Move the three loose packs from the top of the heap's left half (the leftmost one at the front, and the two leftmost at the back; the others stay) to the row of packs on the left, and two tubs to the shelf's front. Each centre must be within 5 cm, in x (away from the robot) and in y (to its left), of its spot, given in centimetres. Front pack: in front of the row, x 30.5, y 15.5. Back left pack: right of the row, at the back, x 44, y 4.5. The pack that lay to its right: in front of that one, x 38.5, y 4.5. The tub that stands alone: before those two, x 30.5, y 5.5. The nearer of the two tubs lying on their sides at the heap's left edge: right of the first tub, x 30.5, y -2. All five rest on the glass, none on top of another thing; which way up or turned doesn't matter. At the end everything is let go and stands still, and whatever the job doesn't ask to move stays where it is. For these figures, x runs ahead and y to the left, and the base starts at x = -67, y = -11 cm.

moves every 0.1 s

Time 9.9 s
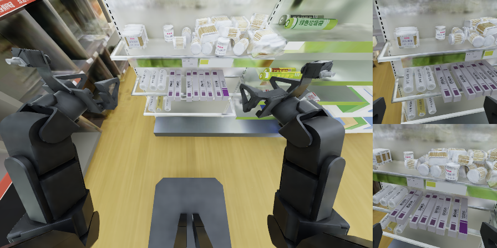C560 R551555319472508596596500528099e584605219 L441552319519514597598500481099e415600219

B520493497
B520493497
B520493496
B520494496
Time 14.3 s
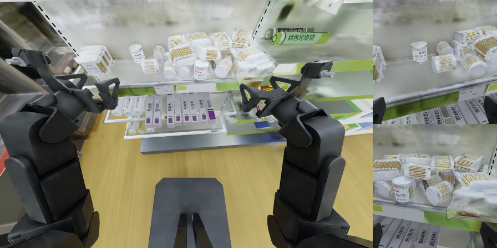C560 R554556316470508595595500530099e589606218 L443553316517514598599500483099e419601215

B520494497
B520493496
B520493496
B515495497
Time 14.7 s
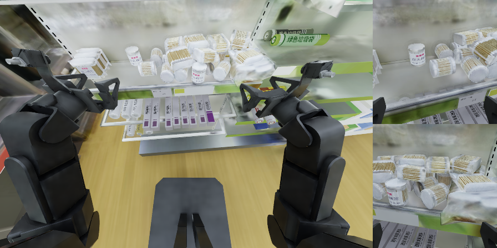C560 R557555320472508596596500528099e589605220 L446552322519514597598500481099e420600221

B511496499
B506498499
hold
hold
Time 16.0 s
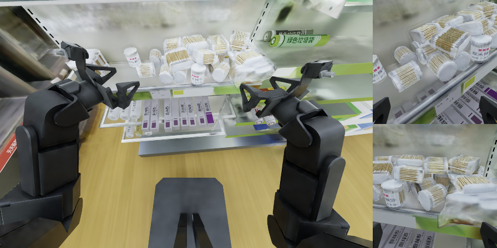C560 R552556316472508596596500528099e585606216 L457556324551522583583513445090e403593229

L519511532495516507500
L519511535495516507500
L518510539495516507500
L517509542495516508500
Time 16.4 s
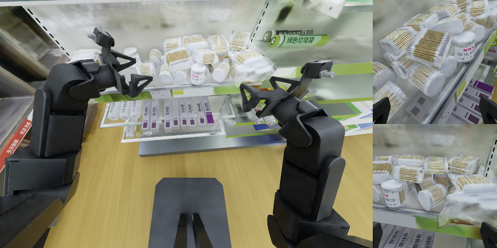C560 R552556316472508596596500528099e585606216 L467558335569530566564520425090e398584248

L516509544494515508500
L516509544494515507500
L513509538495512506500
L511509534495510504500
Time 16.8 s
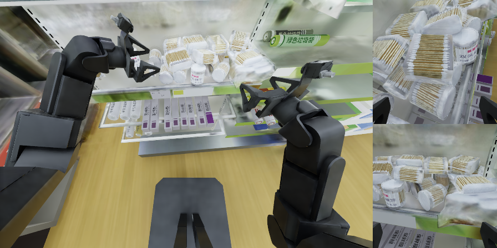C560 R552556316472508596596500528099e585606216 L473559348577540550544524413090e398574267

L512508523495508502500
L512507519495505501500
L508506509497503501500
L506505505
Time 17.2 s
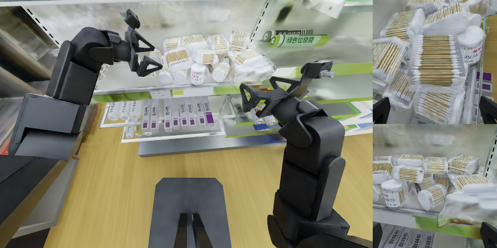C560 R552556316472508596596500528099e585606216 L475559354579543544538522410090e400570274

L505504502
L506503502
L506503502
L506503502
L505502501
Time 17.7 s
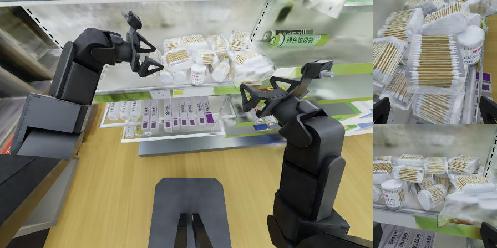C560 R552556316472508596596500528099e585606216 L476560354579544543538521410090e401570275

L502500501
hold
hold
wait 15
L507503504502500500500
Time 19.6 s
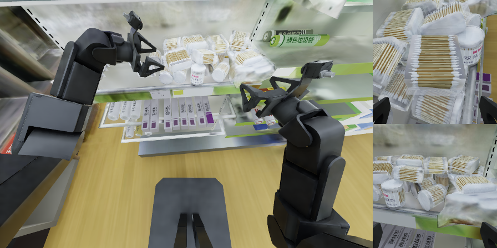C560 R552556316472508596596500528099e585606216 L476561354579544543538522410090e402570275

L514506507503501500500
L520507508
L518506510
L516504509
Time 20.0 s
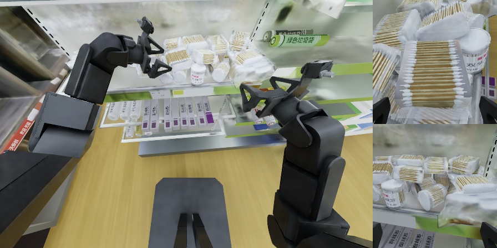C560 R552556316472508596596500528099e585606216 L484564357580543543536523410090e407572278

L513502508
L511502506
L505501505
L504501504
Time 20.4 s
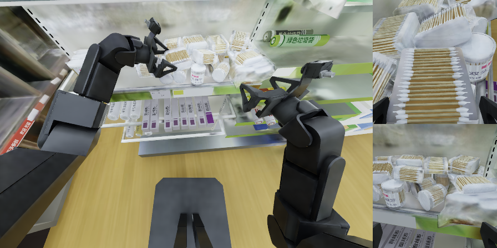C560 R552556316472508596596500528099e585606216 L488565359580543543536523410090e411573281

L504501504
L507501504
L507500504
L506500505
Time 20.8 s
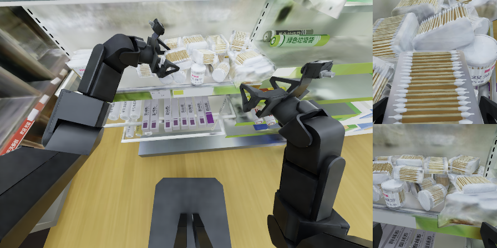C560 R552556316472508596596500528099e585606216 L490566360580543543536523410090e412573282

L504500504
L502500503
hold
hold
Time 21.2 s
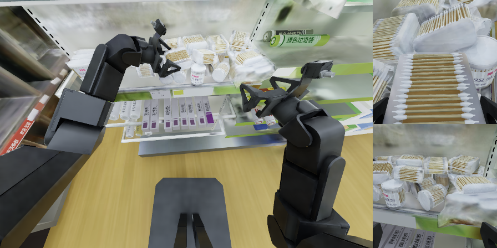C560 R552556316472508596596500528099e585606216 L491566361580543543536523410090e413573282

hold
hold
hold
hold
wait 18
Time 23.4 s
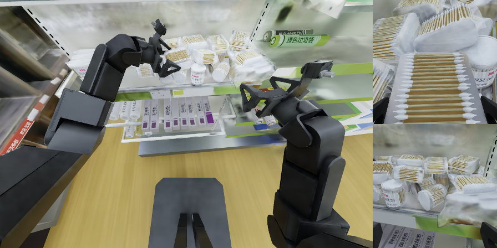C560 R552556316472508596596500528099e585606216 L491566361580543543537523410090e413573282

L500498500500500500460
L500498500500500500460
L500498500500500500460
L500498500500500500460
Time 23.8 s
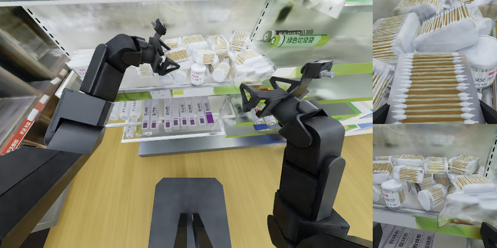C560 R552556316472508596596500528099e585606216 L491566361580543543537523410072e413573282

L500498500500500500460
L500498500501500500460
L500498500
hold
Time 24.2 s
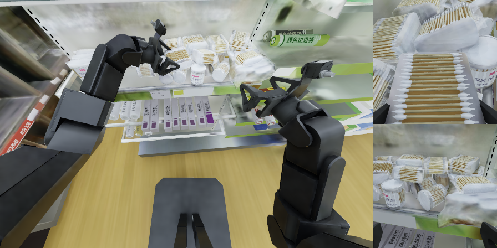C560 R552556316472508596596500528099e585606216 L491566361579543543537523410072e413573282

L493489495501500498490
L486479491502500497490
L474479487502495496490
L461485487502488497490
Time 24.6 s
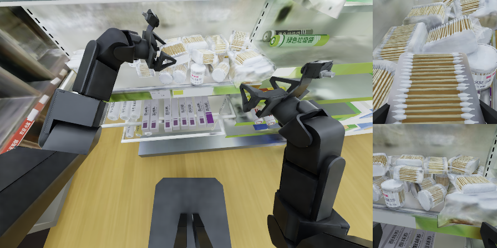C560 R552556316472508596596500528099e585606216 L485560360579539548542523412072e410573280

L467494484501490497490
L471500482500490497490
L468496483500488497490
L470496484501490498490
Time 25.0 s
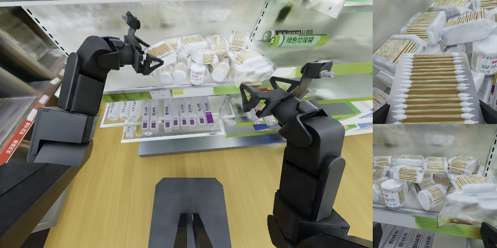C560 R552556316472508596596500528099e585606216 L473560356571537560557519420072e404578269

L469497484501489498490
L467496484501487497490
L471497483501489499490
L469498484500489500490
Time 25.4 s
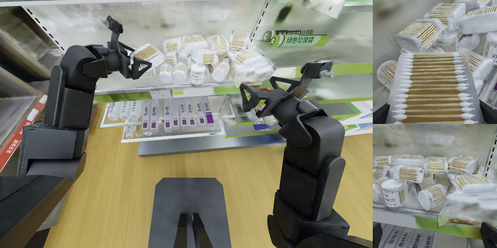C560 R552556316472508596596500528099e585606216 L463560353563535569569515429072e401582260

L467494484501487498490
L469497485501488499490
L470499484501489500490
L467496485501487499490
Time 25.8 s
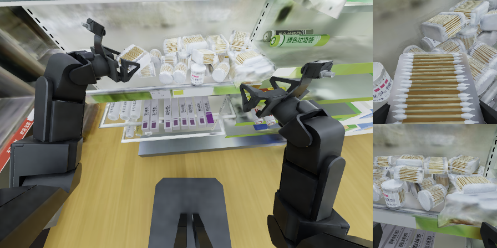C560 R552556316472508596596500528099e585606216 L450560349550533580582511444072e399585250

L468497485500488499490
L469497486500489499490
L465496487500488499490
L463498487500488500490
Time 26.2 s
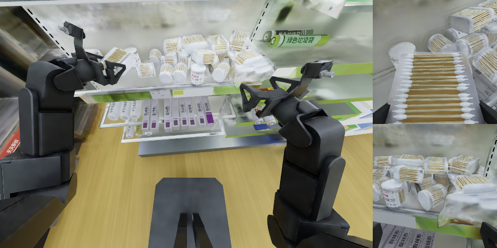C560 R552556316472508596596500528099e585606216 L437560346537533587591507458071e398587242

L463499488500489501490
L462499489500489500490
L459499489500488500490
L474498491500492501490
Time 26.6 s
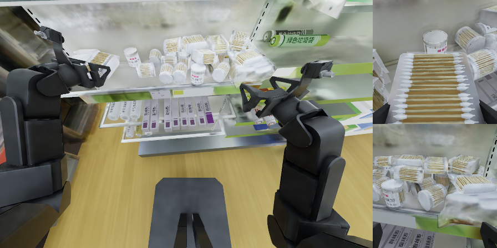C560 R552556316472508596596500528099e585606216 L423561343525534591596504472071e396587235

L475499492500492501490
L468498492500490501490
L459500490499488500490
L472500492499493501490
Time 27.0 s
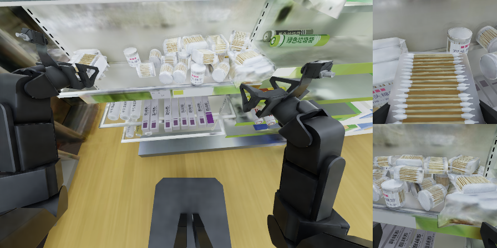C560 R552556316472508596596500528099e585606216 L413561341514534593599502484071e396587231

L471500493499492501490
L463503493498489500490
L455505492497487499490
L469504494498492500490
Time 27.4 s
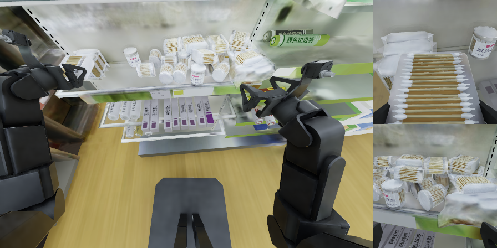C560 R552556316472508596596500528099e585606216 L402562340504535594600500496071e395587229

L471510495497492501490
L467518495496491500490
L466519495496491499490
L478524497495494500490
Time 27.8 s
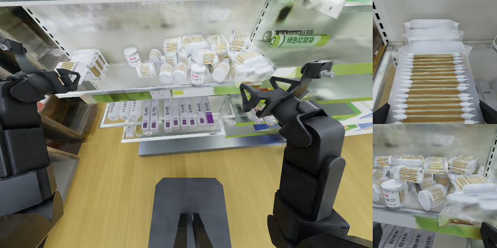C560 R552556316472508596596500528099e585606216 L393567340496538592600499505071e395587227

L489524499495497501490
L495526499495499500490
L497524500495500500490
L499519499496500500490
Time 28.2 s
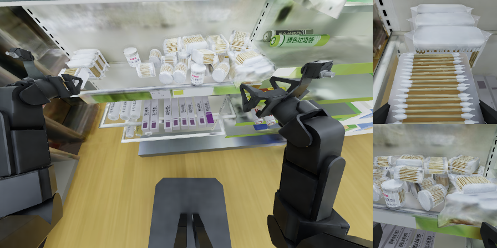C560 R552556316472508596596500528099e585606216 L389574340493542590600500508071e395587226

L499516499
L500514499
L501517499
L502517499
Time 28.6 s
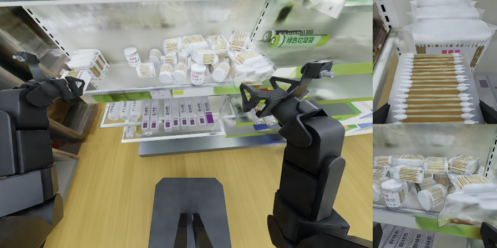C560 R552556316472508596596500528099e585606216 L389576341493542590600500508071e396587226

L501516498497500500490
L501515498497500500490
L501513498
L501511498
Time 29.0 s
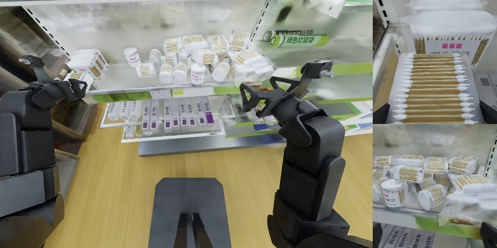C560 R552556316472508596596500528099e585606216 L389579342493543590600500508071e396588226

L501510497
L501508497
L501507497
L501507497
L501507497
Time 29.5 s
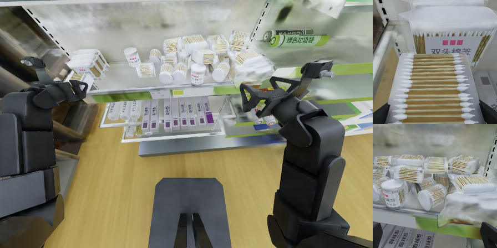C560 R552556316472508596596500528099e585606216 L389580341493544590600500508072e396588226

L501505498
L501502499
hold
hold
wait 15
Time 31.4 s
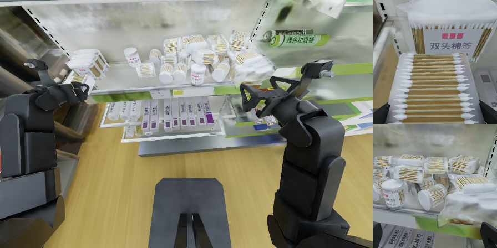C560 R552556316472508596596500528099e585606216 L389582341493545589600500508072e396588225

L500499500500500500519
L500499500500500500519
L500498500500500500518
hold
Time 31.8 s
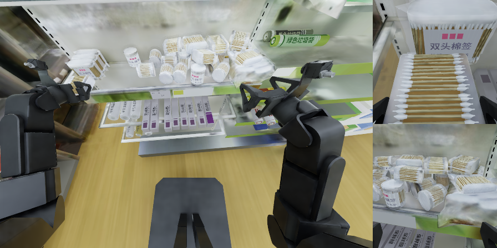C560 R552556316472508596596500528099e585606216 L389582341493545589600500508089e396588225

hold
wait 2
L500487498
L500475496
L500456494
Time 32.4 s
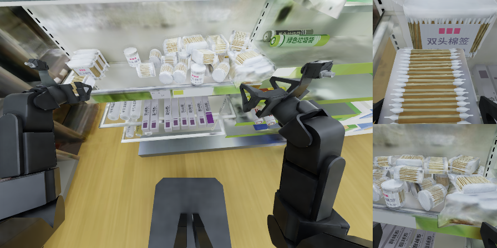C560 R552556316472508596596500528099e585606216 L391581339494549587600499507089e396588226

L499444493503500501500
L513444502505500502500
L531452511507501501500
L551470518505503500500
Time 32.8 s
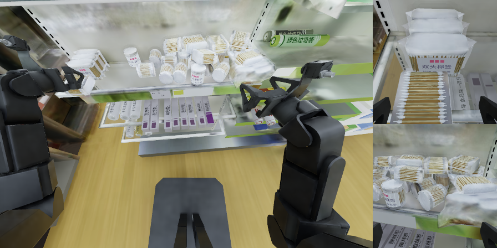C560 R552556316472508596596500528099e585606216 L396567340492547588600499509089e396587232

L561483522504504498500
L564486523504504497500
L561485522504503498500
L562484522505504497500
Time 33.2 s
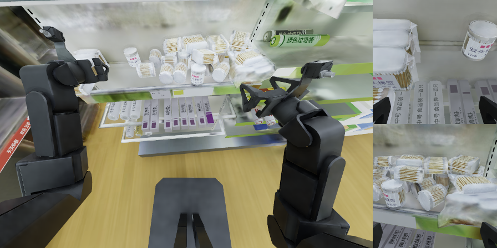C560 R552556316472508596596500528099e585606216 L418565348495545589600497507089e407592245

L561485522504504497500
L560486521503503497500
L559485521504503497500
L559487522503503496500
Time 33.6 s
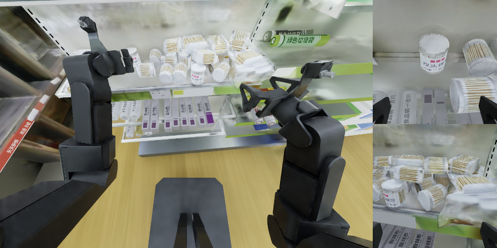C560 R552556316472508596596500528099e585606216 L441562355499542591600493505089e421595258

L558491523502503497500
L557493525501502497500
L556494524501502497500
L557493524501503497500
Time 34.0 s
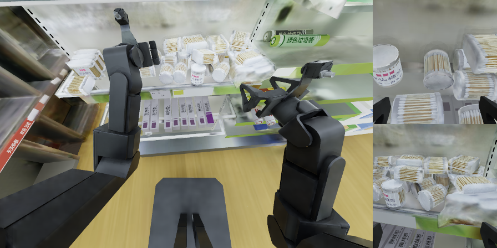C560 R552556316472508596596500528099e585606216 L463560363502540592599490502089e438596269

L556494524500502497500
L551495522500502497500
L546495520e525486523
L529497515e510487518
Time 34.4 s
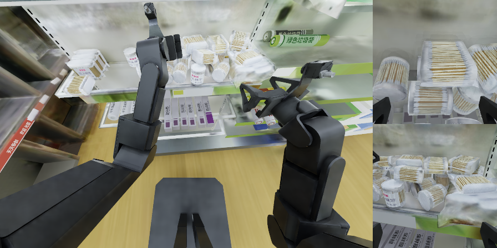C560 R552556316472508596596500528099e585606216 L482559369506539592599486500089e450593276

L517496511
L506496506
L503496504
L500495504
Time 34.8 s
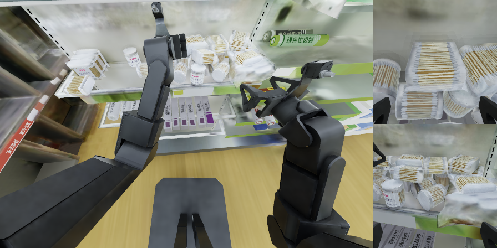C560 R552556316472508596596500528099e585606216 L485559371505540592599487500089e452591278

L500495504
L500496502
L500498501
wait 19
L502503507501499498500
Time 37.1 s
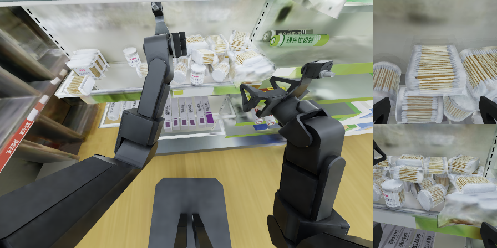C560 R552556316472508596596500528099e585606216 L485558372505538592599487501089e452591279

L503507513501497497500
L504511517498498497500
L502508517e495490510
L497504515e489489511
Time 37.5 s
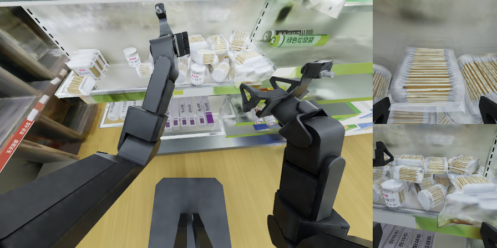C560 R552556316472508596596500528099e585606216 L488561377505539592598482502089e454589281

L495501509
L492505508
L493505508
L493504509
